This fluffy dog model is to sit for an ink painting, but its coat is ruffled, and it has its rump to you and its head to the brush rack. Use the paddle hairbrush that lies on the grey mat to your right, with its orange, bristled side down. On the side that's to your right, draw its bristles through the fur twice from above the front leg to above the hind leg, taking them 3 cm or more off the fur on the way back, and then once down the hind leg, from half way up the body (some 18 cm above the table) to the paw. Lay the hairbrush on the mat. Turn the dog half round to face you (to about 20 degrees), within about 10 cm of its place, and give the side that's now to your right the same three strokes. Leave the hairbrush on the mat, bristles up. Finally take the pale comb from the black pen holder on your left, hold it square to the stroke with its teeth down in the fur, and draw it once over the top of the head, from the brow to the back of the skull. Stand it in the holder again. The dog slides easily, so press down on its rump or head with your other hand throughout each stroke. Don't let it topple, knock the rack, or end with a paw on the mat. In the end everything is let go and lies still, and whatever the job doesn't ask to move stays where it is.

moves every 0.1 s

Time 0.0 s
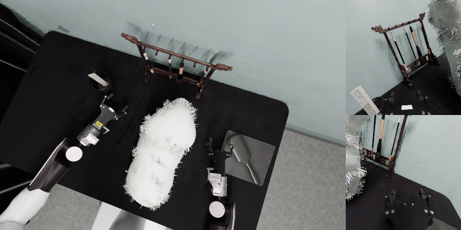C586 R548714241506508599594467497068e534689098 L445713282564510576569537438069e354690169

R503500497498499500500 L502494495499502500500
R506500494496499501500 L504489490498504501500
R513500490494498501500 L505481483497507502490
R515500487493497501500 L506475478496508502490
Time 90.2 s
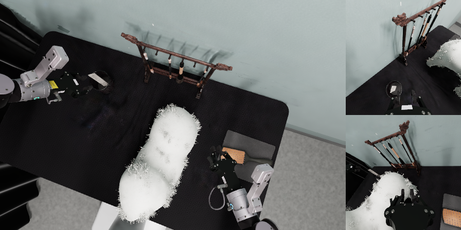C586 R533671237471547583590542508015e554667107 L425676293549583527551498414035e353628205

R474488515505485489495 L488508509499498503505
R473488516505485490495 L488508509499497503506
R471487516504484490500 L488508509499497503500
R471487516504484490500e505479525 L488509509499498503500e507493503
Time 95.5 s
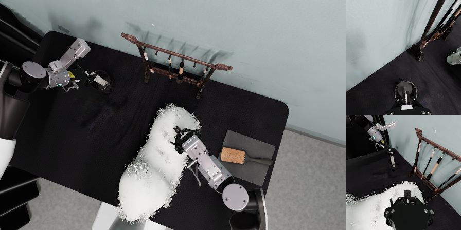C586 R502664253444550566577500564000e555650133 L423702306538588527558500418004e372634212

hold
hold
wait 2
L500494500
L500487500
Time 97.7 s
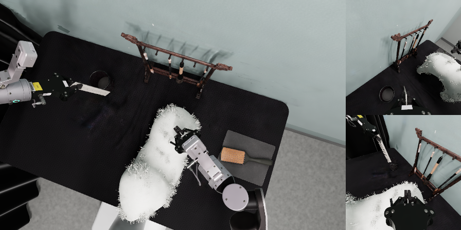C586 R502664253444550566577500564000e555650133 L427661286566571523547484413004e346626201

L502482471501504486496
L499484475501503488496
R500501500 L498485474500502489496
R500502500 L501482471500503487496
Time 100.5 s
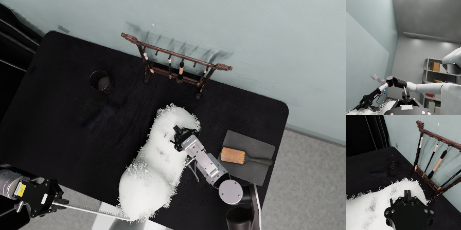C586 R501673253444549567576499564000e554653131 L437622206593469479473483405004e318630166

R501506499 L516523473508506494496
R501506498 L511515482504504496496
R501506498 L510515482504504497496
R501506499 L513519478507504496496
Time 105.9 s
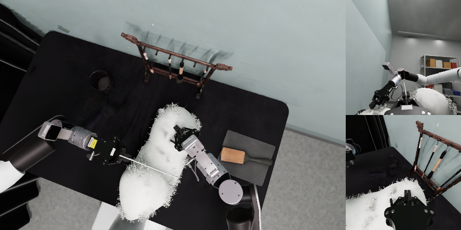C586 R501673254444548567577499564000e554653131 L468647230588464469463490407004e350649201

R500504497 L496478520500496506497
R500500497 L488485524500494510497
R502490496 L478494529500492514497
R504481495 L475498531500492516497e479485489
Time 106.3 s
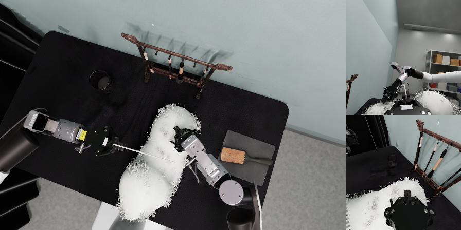C586 R502672253444551566577500564000e554653131 L464644240595479476472484405004e346643200

R503483497 L483498519500495509497e487493492
R508483491501500500514 L483496521500494509497
R513485482501500500510 L479501525499492515497
R512488487501500500508 L482496520501494510497
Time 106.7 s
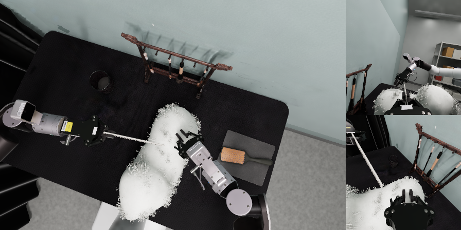C586 R505666248445551566577500564011e557650127 L457644248599496484484480404004e341639197

R513492483500500501511 L482496520500494509497
R517492475500500501511 L479502524499493514497
R516493482501501500508 L481497521500494509497
R515493481501500500513 L483498521500494509497
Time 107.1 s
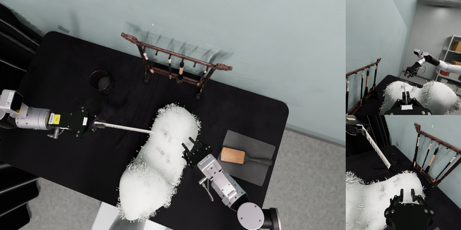C586 R510665241444550566576501564023e560648119 L451645255599511491494477403004e339635196

R516491475501499500512 L480505525499493514497
R516492482501501500508 L484499521500494510497
R512494485500501500510 L485501522500494510497
R511494482500500500509 L481510527499492515497
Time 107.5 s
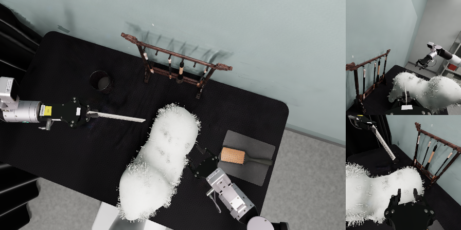C586 R516663233444551566576501564038e562646112 L444648264596529499507475403004e339632196

R510494488501500500506 L487503519500495509497
R504496495 L489503518500495509497
R500497498 L485510525499493514497
R500496499 L489503519500495509497
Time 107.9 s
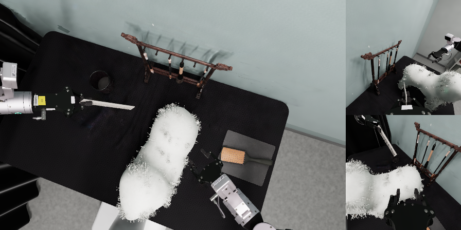C586 R518663231444551566577501564041e563645109 L439652273589545507519477405004e342629198

R500496500 L490503518500495509497
R500496500 L484510524499493515497
R500496500 L490503518499496510497
R500497500 L491502518499496509497e513496509
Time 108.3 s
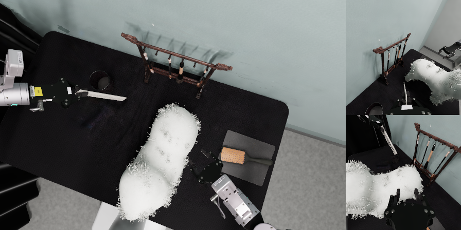C586 R518662231444550566576501564041e563645109 L435655280581557512528480406004e345626201

L484511525499493514497e518494511
L492505517499495508497
L494507517499495509497
L489515524499493514497
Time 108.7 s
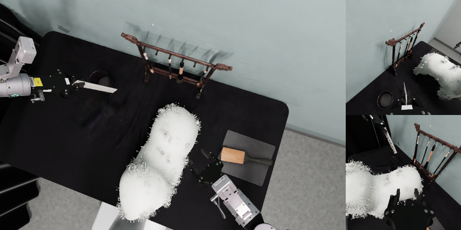C586 R518662231444550566576500564041e563645109 L429661289567572518541485410004e353623205

L490517527499493517497
L492516524499493515497
L496510517499495510497
L495509514499496508497
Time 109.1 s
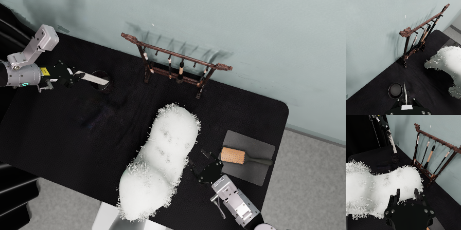C586 R518662231444550566576500564041e563645109 L426667298551583522550493414004e364620209

L495508513499496508497
L496508512499496507497
L497505510500497505497
L497505508500498504497
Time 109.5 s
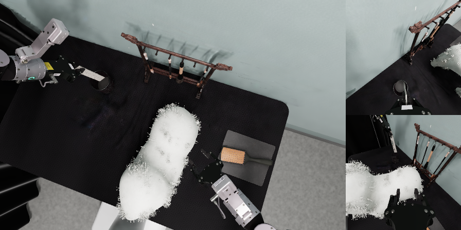C586 R518662231444550566576500564041e563645109 L424670303542588524555497416004e371619211

L498504505499499503497
L499504504499499503497
L498503505500498503497
L498504505500498503497
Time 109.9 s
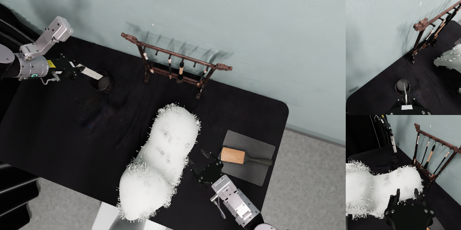C586 R518662231444550566576500564041e563645109 L423672305537589525556499417004e376619212

L497505506499498504497
L499503503e514496501
Le505496500
L496499502
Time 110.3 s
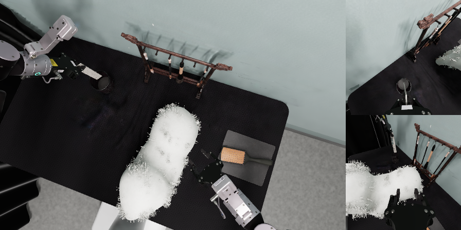C586 R518662231444550566576500564041e563645109 L423673306534591524557500418004e381618213

L498498501
hold
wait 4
L500506500
L500512500499500501497
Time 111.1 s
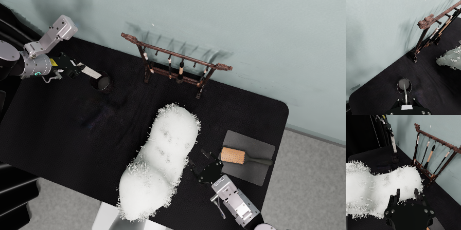C586 R518662231444550566576500564041e563645109 L423674306534591524557501418004e381619213

L499525500498500502497
L501535500
L502527499
L501526498
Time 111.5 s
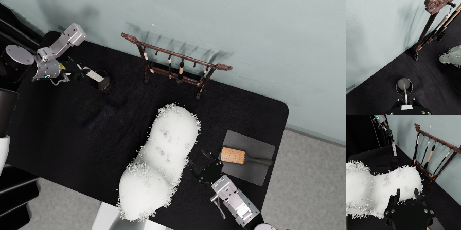C586 R518662231444550566576500564041e563645109 L423684306532592523557501418004e382624213

L499531500
L499530498
L500528498
L500529500
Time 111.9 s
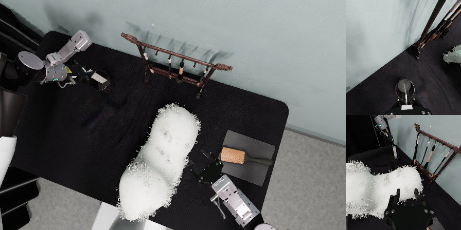C586 R518662231444550566576500564041e563645109 L423695306532592523557501418004e381628214

L499527499
L500519499
L501511500
L502509500
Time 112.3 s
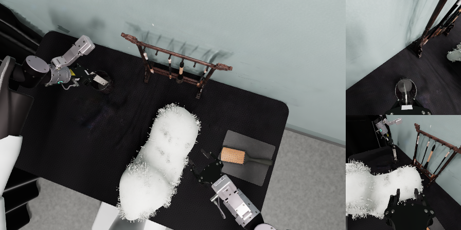C586 R518662231444550566576500564041e563645109 L422702306532592523557501418004e381632214

L503506500
L503504499
L503502499500500500537
L502501499499500500537
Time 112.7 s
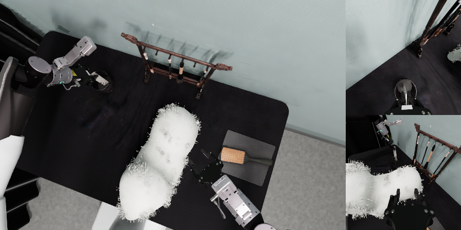C586 R518662231444550566576500564041e563645109 L423703306532592523558500418020e382632214

L501501500500500500530
L501501500500500501511
L501501499
hold
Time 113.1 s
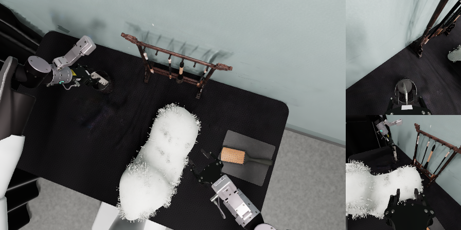C586 R518662231444550566576500564041e563645109 L422703306532592523558500418040e382632214

L502501500
hold
hold
hold
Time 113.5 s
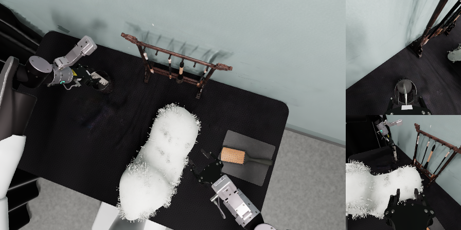C586 R518662231444550566576500564041e563645109 L423703306531592523558500418040e382632214

L498495499
L497491497
L491479496
L487469495
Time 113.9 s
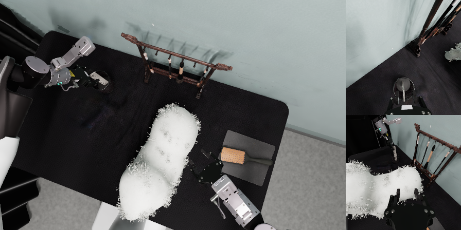C586 R518662231444550566576500564041e563645109 L422698304531592522557500418040e378629213

L486463495
L486464494
L489472495
L491480497
